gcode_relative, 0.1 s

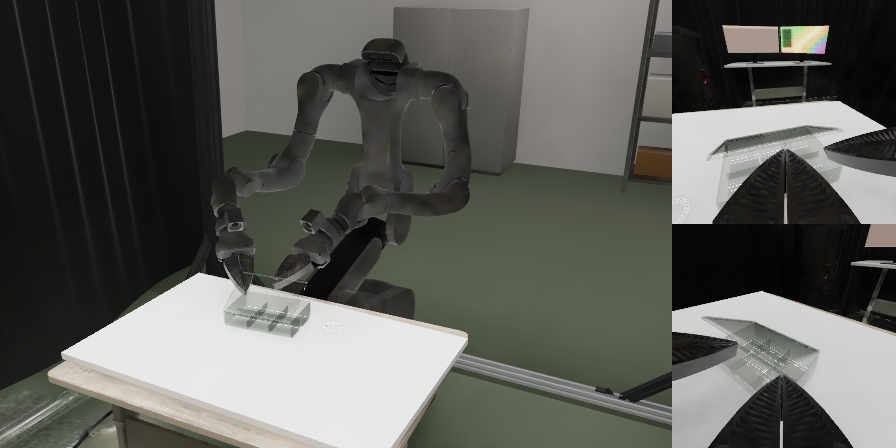R 435 -50 60, 60 62 -51, 72 -69 0, 0. L 409 34 84, 93 -16 -34, -17 -98 -1, 0. Camera 1698 906 809, -82 -45 -34, -48 88 0

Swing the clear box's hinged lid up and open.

T2 G91 G1 X6.1 Y0.6 Z9.5
